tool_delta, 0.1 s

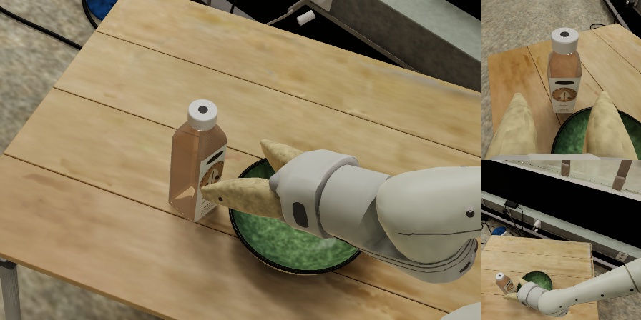R 74 693 550, -65 48 60, 68 1 73, 98. Camera 853, 9 78 63, 99 -11 0

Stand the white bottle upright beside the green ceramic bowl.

R515505469498500499501
